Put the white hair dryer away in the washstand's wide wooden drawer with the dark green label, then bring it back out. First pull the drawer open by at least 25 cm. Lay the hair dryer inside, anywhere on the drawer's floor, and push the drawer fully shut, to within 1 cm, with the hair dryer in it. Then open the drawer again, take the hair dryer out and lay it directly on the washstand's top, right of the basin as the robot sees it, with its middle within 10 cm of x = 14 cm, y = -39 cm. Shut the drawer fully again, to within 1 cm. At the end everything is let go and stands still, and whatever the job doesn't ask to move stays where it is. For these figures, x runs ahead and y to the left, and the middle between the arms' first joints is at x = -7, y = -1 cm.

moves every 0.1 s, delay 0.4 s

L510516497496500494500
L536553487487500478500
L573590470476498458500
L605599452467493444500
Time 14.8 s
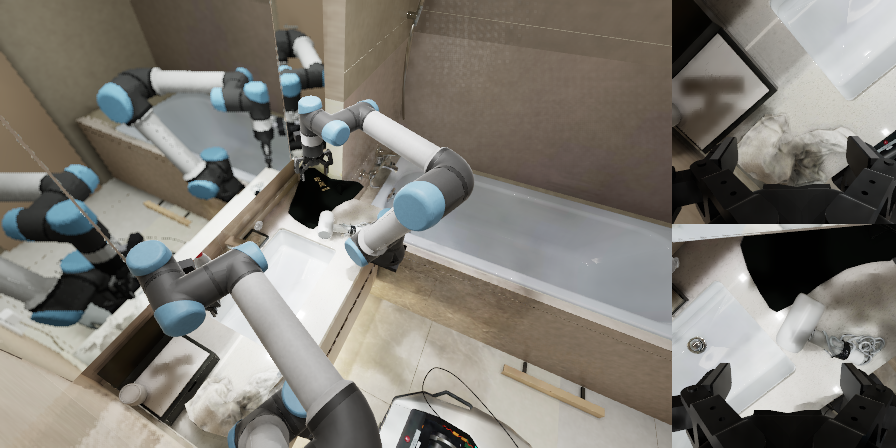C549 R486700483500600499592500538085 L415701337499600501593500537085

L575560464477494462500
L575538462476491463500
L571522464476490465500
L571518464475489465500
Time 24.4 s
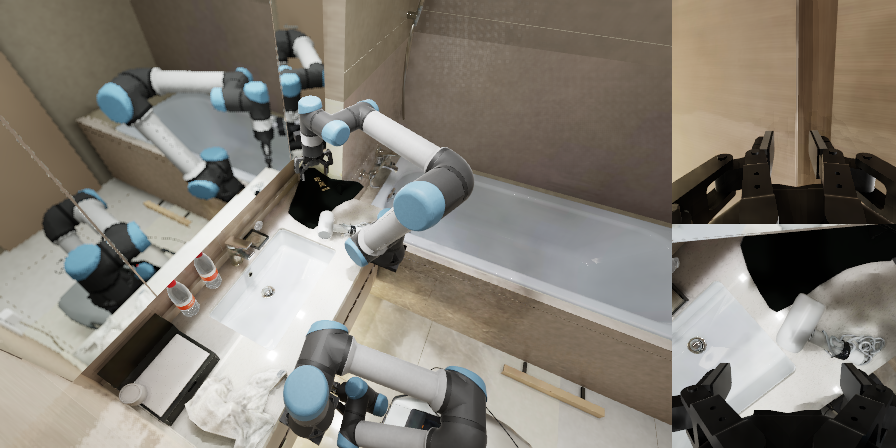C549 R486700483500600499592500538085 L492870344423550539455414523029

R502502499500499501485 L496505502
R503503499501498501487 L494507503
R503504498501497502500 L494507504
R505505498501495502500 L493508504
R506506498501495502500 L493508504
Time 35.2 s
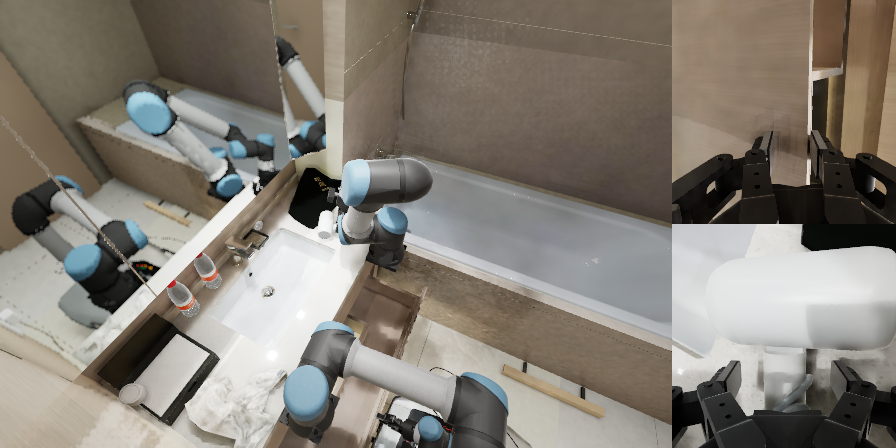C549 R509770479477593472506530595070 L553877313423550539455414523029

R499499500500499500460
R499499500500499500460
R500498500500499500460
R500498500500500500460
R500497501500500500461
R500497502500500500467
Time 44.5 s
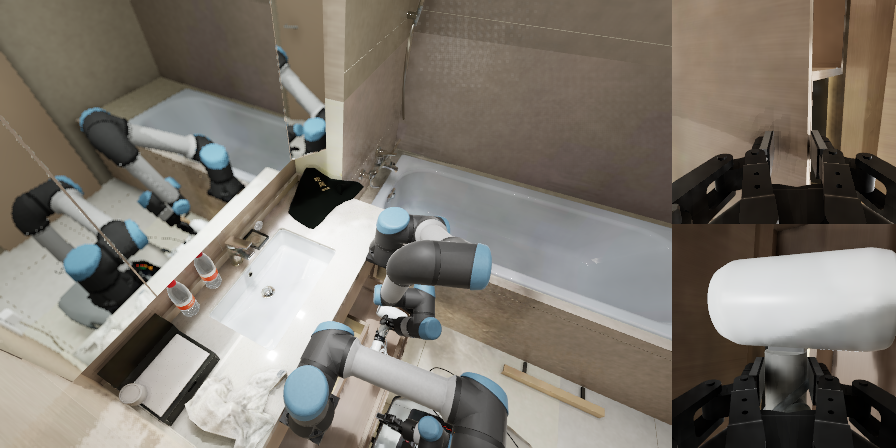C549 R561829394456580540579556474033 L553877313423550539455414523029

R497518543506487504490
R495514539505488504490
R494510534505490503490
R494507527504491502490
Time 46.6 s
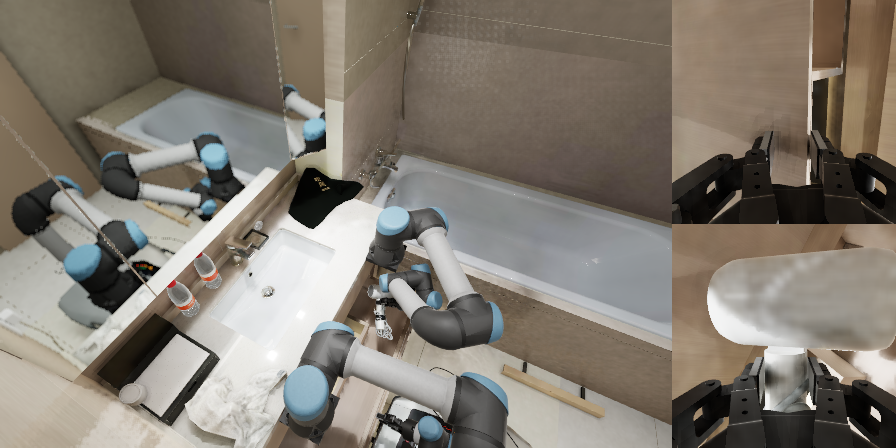C549 R560847425434569531575565513033 L553877313423550539455414523029

R510615492490523482490
R511610495488521484490
R511595497487518486490
R510573499489514489490
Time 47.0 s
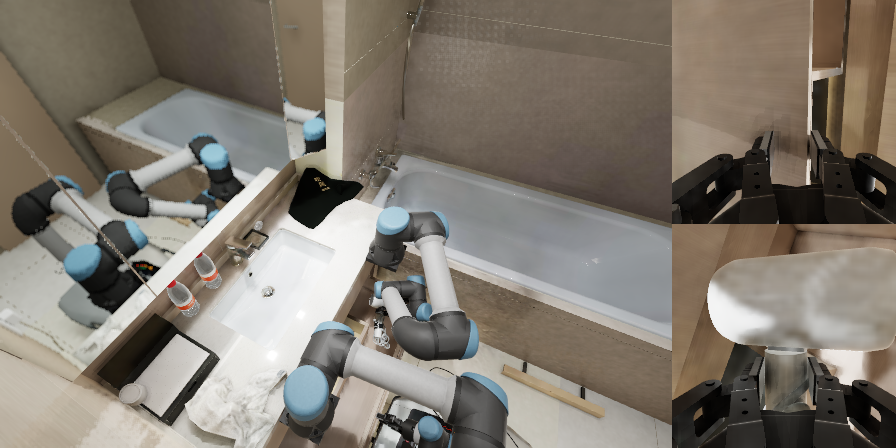C549 R562877422454580538585553492033 L553877313423550539455414523029

R507545499492509493490
R503520499497504497490
R501505498
R500501498
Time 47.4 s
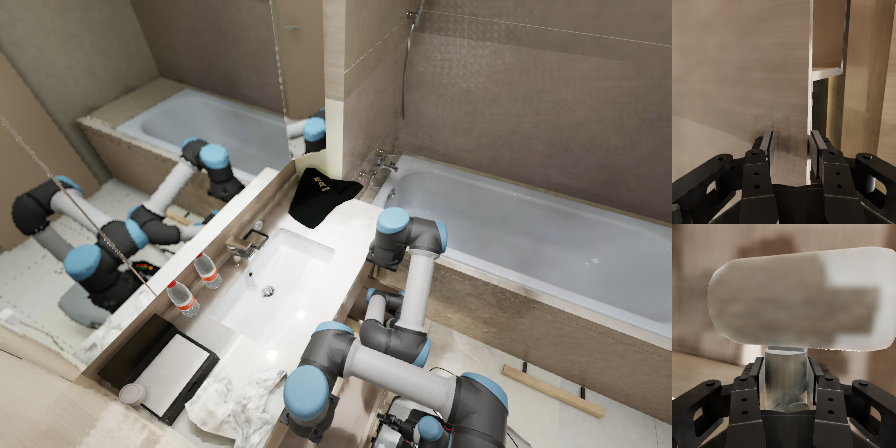C549 R566912421479592533587533464033 L553877313423550539455414523029

R500501497
R499501497
R499501497
R499501497
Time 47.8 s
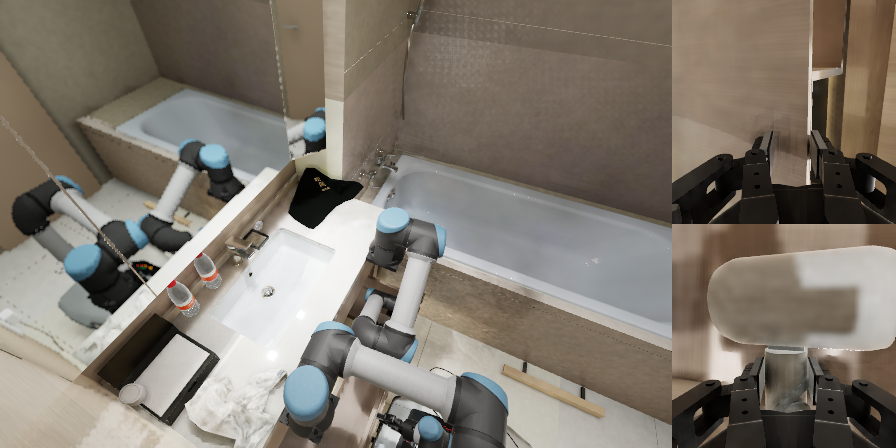C549 R567917422482593532587530461033 L553877313423550539455414523029

hold
hold
hold
hold
R500499499499500500527
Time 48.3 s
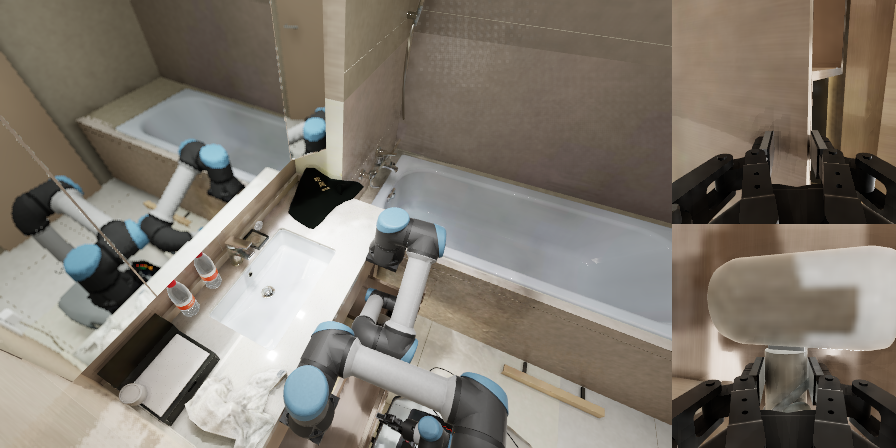C549 R567918421482593532587530460033 L553877313423550539455414523029

R500499499499500500527
R500499500500500500527
R501500502501500500520
R500500501500500500508
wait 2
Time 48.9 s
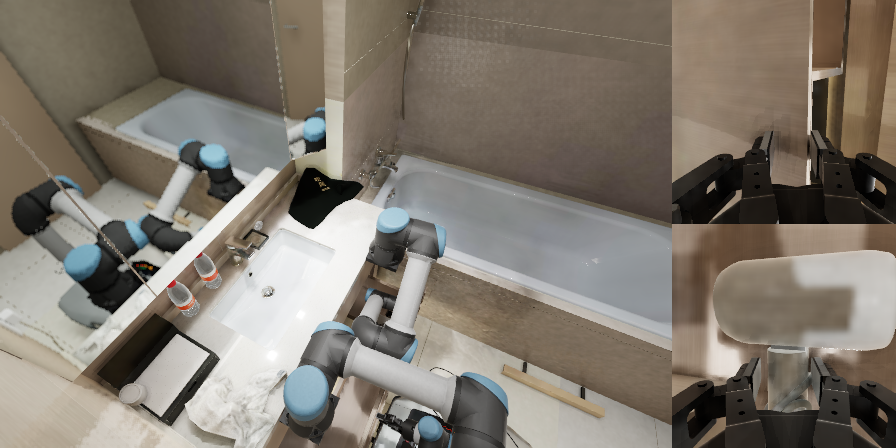C549 R567917421482593531587530460052 L553877313423550539455414523029

hold
hold
hold
R500493501501499501500
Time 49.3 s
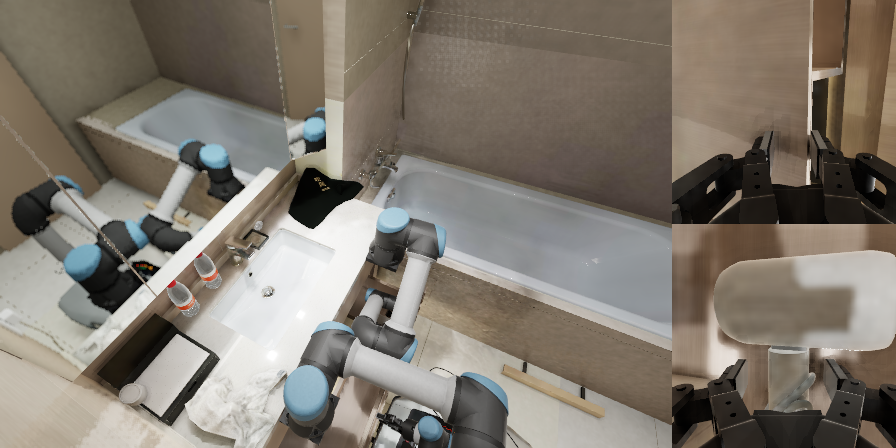C549 R567917421482593531587530460060 L553877313423550539455414523029

R497475501505495503500
R492448500509490507500
R489421500511484512500
R488400501512480515500
R489388503511478517500
R490385505510477517500
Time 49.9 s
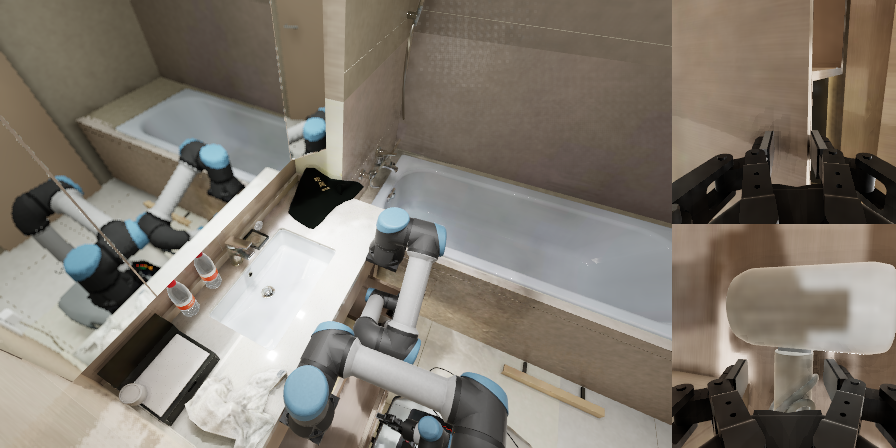C549 R566909421477591535588535467060 L553877313423550539455414523029

R491393507507478517500
R492412507505482514500
R494443505502489509500
R497474502501495504500
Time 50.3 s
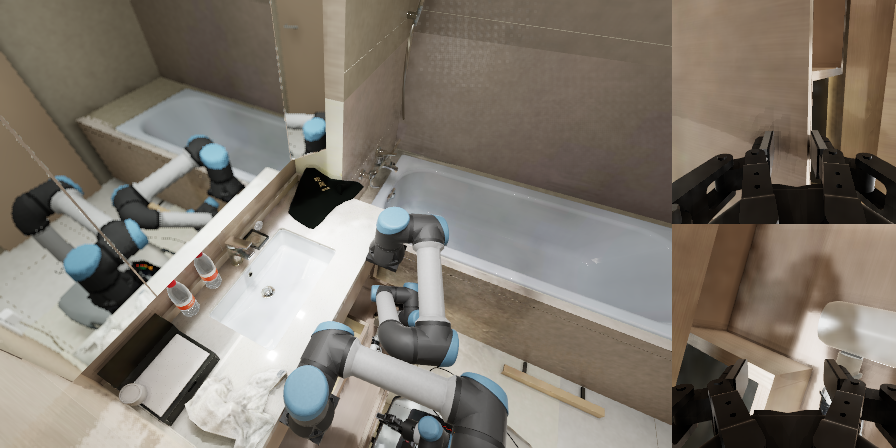C549 R562871423450578538583555497060 L553877313423550539455414523029

R499493500
R500499498
hold
hold
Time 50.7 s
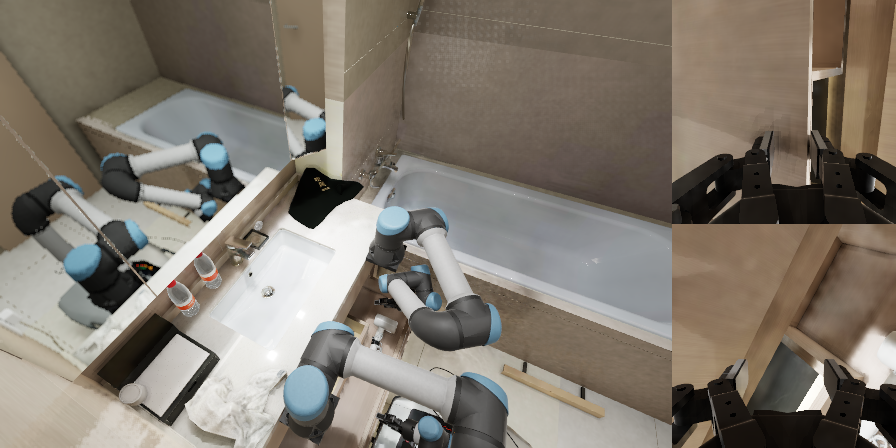C549 R560846426434569531574565513060 L553877313423550539455414523029

hold
hold
L497500502
L495500503
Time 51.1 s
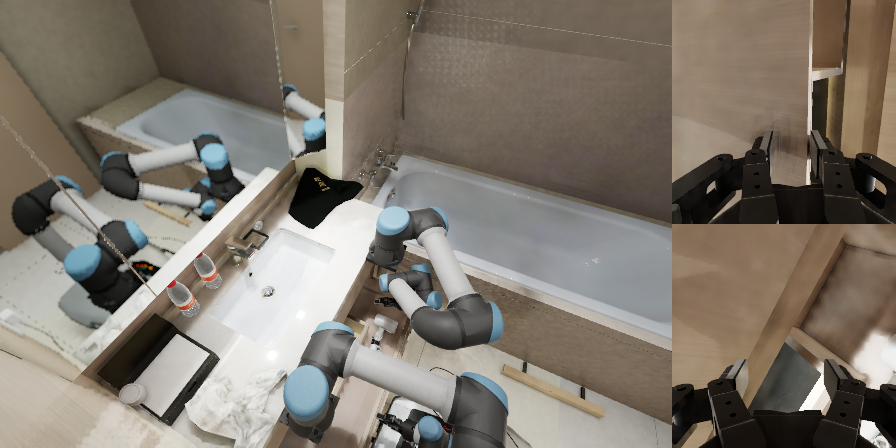C549 R560846425434568531574566514060 L553877313423550539455414523029

L490500505
L487500507
L484500509
L483500509
L483501509
L483501509
L483501510
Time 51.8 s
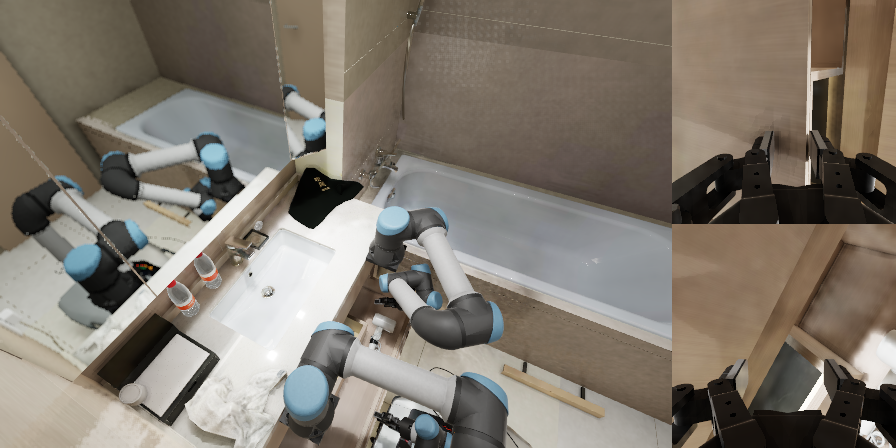C549 R560846425434568531574566514060 L549877315423551539455414523029

L482500510
L482500510
L482501510
L482501510
